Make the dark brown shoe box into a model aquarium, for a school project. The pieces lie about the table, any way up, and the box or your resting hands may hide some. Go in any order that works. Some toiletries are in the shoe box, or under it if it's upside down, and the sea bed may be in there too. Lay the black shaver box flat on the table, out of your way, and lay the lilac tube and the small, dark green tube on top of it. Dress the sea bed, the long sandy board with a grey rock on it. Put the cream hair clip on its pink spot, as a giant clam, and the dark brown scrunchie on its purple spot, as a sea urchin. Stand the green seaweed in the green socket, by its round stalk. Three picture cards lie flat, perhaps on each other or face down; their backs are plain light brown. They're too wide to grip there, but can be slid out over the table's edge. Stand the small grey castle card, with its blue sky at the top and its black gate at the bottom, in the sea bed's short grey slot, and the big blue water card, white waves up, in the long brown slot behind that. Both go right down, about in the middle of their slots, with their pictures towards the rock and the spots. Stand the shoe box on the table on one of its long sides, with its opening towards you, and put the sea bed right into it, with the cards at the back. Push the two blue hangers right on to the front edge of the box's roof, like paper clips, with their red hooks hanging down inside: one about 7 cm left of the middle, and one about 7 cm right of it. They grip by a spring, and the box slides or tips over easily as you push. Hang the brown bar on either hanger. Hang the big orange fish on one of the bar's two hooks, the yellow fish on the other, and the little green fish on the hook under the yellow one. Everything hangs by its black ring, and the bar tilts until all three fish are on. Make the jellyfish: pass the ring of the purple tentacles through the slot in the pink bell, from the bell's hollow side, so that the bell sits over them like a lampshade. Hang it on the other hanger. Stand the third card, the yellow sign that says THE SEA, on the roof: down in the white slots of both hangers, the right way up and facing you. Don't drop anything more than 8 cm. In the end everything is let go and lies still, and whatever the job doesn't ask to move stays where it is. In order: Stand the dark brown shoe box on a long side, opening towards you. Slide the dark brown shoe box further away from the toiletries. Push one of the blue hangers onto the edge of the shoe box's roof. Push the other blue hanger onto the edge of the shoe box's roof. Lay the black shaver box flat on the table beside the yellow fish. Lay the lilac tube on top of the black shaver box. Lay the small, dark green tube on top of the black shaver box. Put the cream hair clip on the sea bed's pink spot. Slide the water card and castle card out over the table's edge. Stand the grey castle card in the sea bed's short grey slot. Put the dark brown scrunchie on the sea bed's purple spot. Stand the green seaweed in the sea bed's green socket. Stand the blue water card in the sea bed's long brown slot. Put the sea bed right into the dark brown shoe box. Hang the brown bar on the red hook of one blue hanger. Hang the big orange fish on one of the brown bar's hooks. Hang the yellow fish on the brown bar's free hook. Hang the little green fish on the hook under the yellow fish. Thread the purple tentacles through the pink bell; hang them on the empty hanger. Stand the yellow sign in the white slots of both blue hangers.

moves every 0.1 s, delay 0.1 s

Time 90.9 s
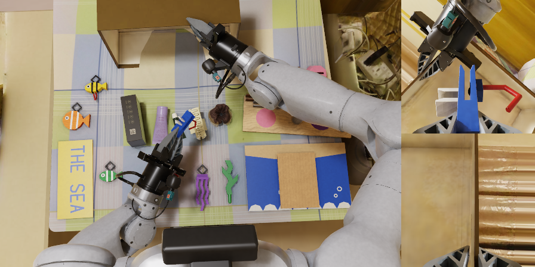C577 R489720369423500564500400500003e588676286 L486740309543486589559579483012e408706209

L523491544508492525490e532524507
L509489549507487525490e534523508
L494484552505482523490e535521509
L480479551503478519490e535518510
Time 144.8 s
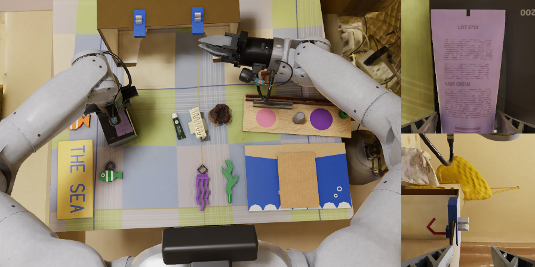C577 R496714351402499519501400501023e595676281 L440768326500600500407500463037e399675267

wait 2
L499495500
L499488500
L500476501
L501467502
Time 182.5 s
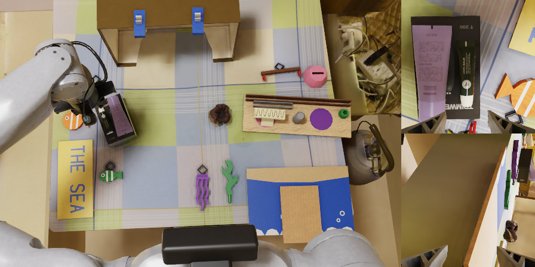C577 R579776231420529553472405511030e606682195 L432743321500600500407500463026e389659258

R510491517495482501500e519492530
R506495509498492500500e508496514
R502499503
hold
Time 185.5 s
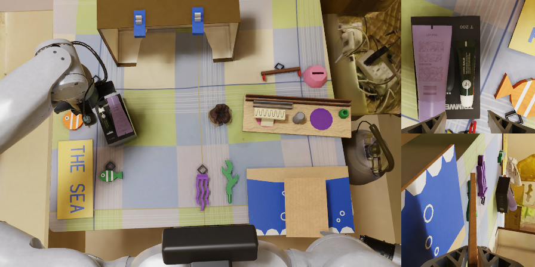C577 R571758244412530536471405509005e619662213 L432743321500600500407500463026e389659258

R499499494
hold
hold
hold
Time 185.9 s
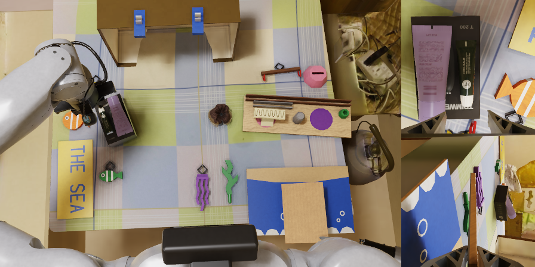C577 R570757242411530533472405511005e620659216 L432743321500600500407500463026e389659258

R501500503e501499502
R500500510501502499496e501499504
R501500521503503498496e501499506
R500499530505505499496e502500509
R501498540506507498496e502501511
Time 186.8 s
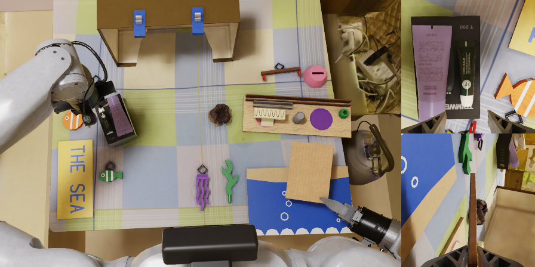C577 R572756269421529554468405505005e621659223 L432743321500600500407500463026e389659258

R506489566506514498496e502498521
R507486567506515498496e501496523
R509486567504516498496e501495524
R510485564503516499496e500494524
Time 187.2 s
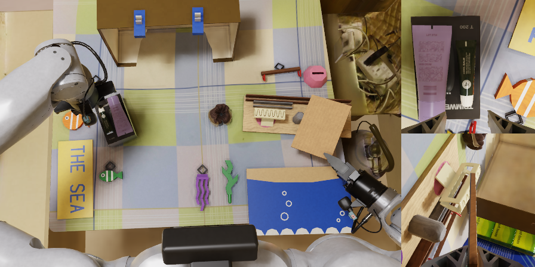C577 R575752297438527574466406505005e622658231 L432743321500600500407500463026e389659258

R511485561501517499496e499493524
R511487555499517499496e498492523
R512486551498518500496e498490524
R512489545496518500496e497489524
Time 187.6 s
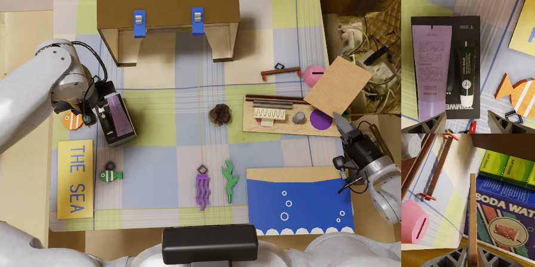C577 R582747321462528588467407515005e621655241 L432743321500600500407500463026e389659258

R510492537494517501496e496487523
R510493531493516501496e495486522
R509495524492515501496e494485520
R507498517490515501496e494485519
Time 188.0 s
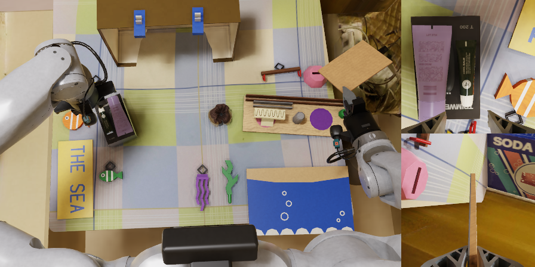C577 R588746336487537592475409533005e619651250 L432743321500600500407500463026e389659258

R506500510489514501496e494485517
R504500506490512501496e493485516
R503501501490511501496e493485514
R501502497489510501496e493486512
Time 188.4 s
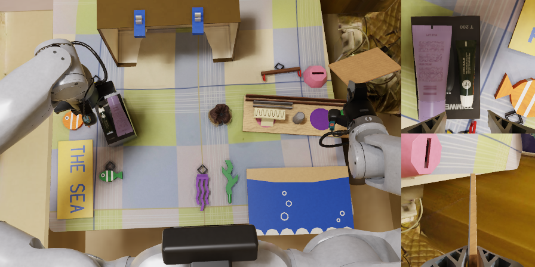C577 R593747338506552585485416552005e616645256 L432743321500600500407500463026e389659258

R500501494490509501496e494487510
R500501493491508501496e494488509
R499501492492507500496e495490508
R499500493494505500496e496492506
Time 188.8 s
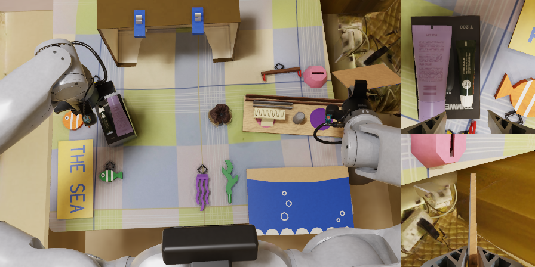C577 R594748335518564575495425566004e614640260 L432743321500600500407500463026e389659258

R498500495496503501496e497494504
R499500497497502500496e498497503
Re499499501
hold
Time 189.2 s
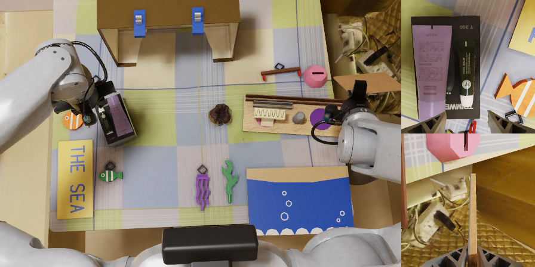C577 R594749333521568570498429570004e613638261 L432743321500600500407500463026e389659258

hold
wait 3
R501500501e499499502
R506502503497501497496e495496508
R512503507493502494496e489491517
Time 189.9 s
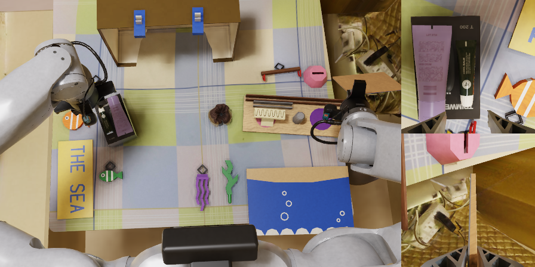C577 R594749333522569569498430571004e612637263 L432743321500600500407500463026e389659258

R513501513490502493496e482486525
R512498518488502492496e474483532
R507495522487503491496e467482537
R496493525486503491496e459484540
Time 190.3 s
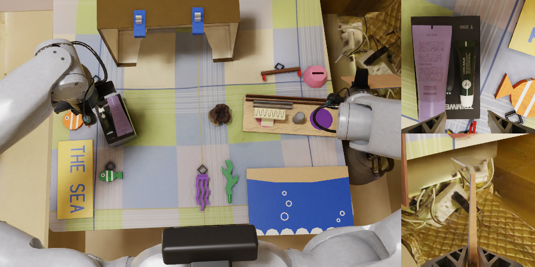C577 R599750337532577555496443582004e603632272 L432743321500600500407500463026e389659258

R482491526486503492496e452486541
R466491524486503494496e446489539
R449493519486503497496e441493536
R434496513486503499496e438497532
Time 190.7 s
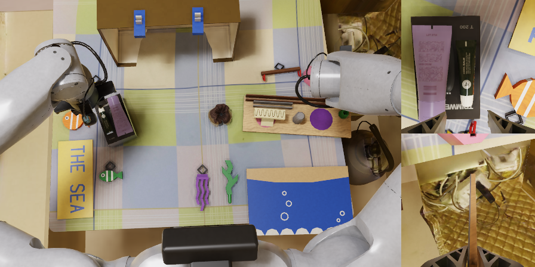C577 R590747344543584534499463593004e584627287 L432743321500600500407500463026e389659258

R423500505486502501496e437501526
R416503496486501503496e439505520
R416504488487501504496e444507514
R420505483488501504496e450508509
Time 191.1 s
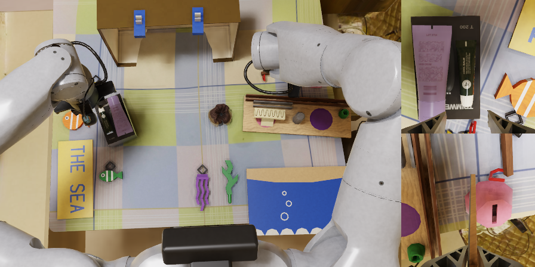C577 R559747342542590512505485599004e560627295 L432743321500600500407500463026e389659258

R431505480489500504496e458508505
R448504482492499504496e469506502
R470503489496499502496e482504501
R488501497e492503501
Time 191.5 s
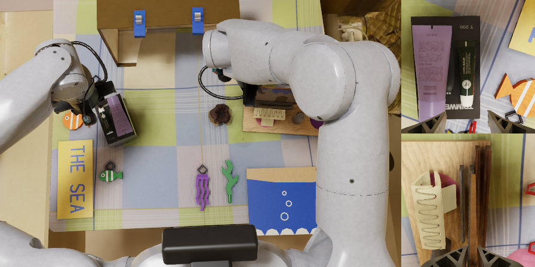C577 R535749333537593498507499600004e546629297 L432743321500600500407500463026e389659258

R497501500
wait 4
R500502500
R500503500
R500504500
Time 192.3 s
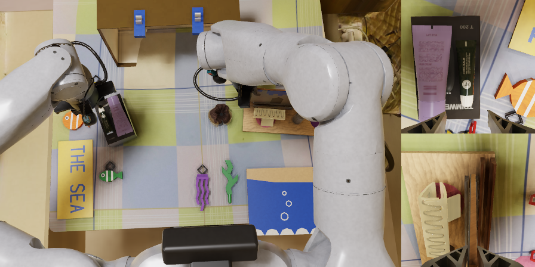C577 R533750333537593498506500600004e543630297 L432743321500600500407500463026e389659258

R500503500e488498499
R500503499e486498498
R502502502
R501503501
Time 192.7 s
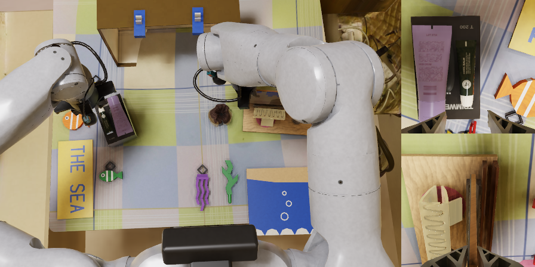C577 R533751333536593498507500600004e541630297 L432743321500600500407500463026e389659258

R500503500
R500504500e491501499
R500504500e490501499
R501501502
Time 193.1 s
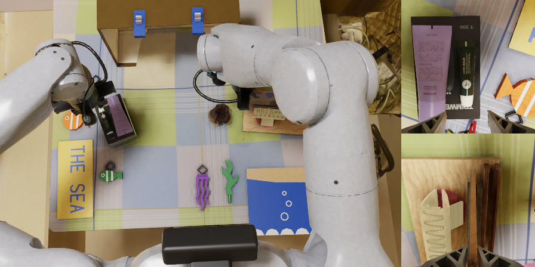C577 R533753332536593497507500600004e539631297 L432743321500600500407500463026e389659258

R501502502
R501503501
R501503500
R500503500e493501499
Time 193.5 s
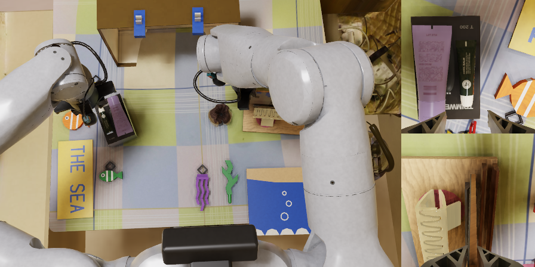C577 R533753333537593498507500600004e538631297 L432743321500600500407500463026e389659258

R500504500e493502499
R501503501
R501504501
R500504500
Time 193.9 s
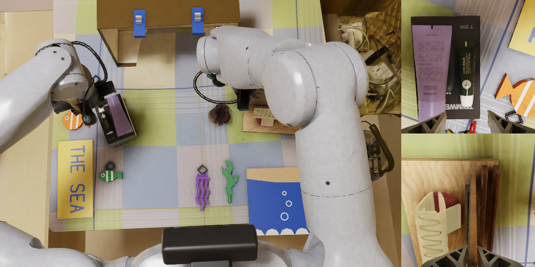C577 R533755333537593498507500600005e536632297 L432743321500600500407500463026e389659258

R500504500
R500504500
R501504500
R501504500
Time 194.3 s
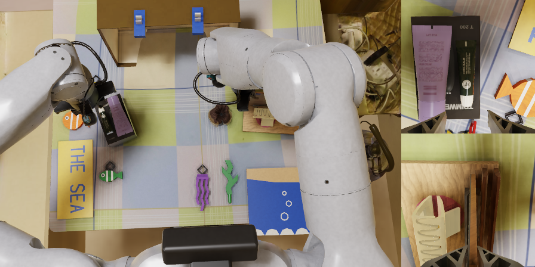C577 R533756333537593498506500600005e536633297 L432743321500600500407500463026e389659258

R500503500
hold
hold
hold
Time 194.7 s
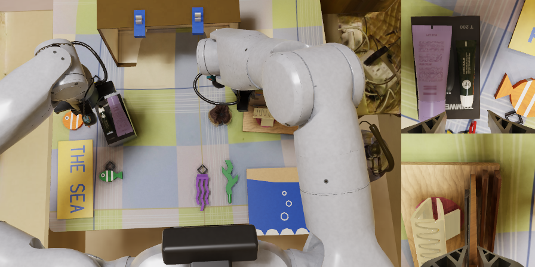C577 R533757333537593498506500600005e536634297 L432743321500600500407500463026e389659258

R501500500500500500516
R501500500500500500516
R500500500500500500511
hold
hold
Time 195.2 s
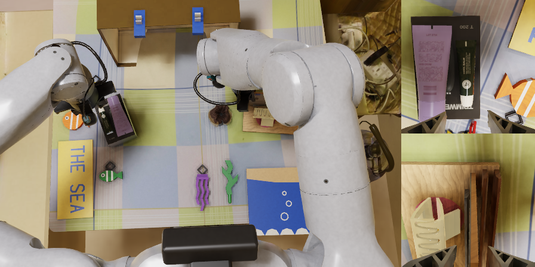C577 R533757333537593498507500600019e536633297 L432743321500600500407500463026e389659258

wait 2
R498494501
R496488501
R492475502
R490466501
R492459503
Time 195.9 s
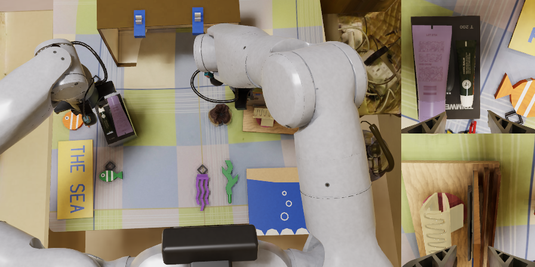C577 R531751332537593497507500600019e535629295 L432743321500600500407500463026e389659258

R497456503
R499473503
R500490503
hold
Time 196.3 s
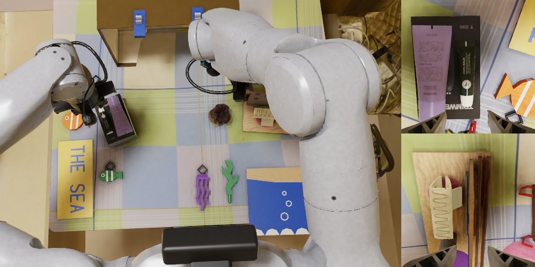C577 R529738333537593498507500600019e535620291 L432743321500600500407500463026e389659258

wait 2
R498504500499498502500e504502502
R493516501497492508500e514509507
R486530501495487515500e527518513
R482539499494483521500e538527516
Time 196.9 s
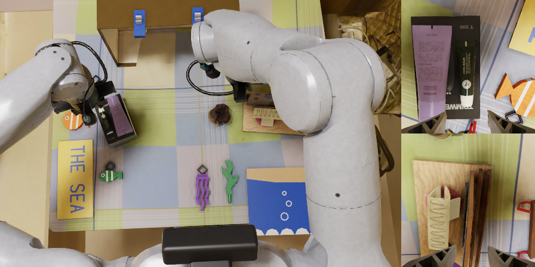C577 R527742334530595499497502600019e539623293 L432743321500600500407500463026e389659258

R480543495494482525500e546533515
R482542490494483526500e550538511
R486537486494484525500e549539506
R493530485495488522500e544536501
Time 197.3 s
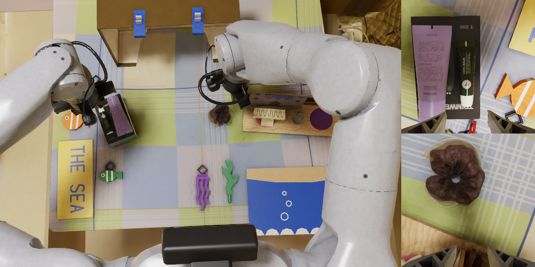C577 R518758332497600494465504594019e555635299 L432743321500600500407500463026e389659258

R498522487497492517500e535528498
R501513491498496510500e522518497
R501506496499499504500e510508498
hold
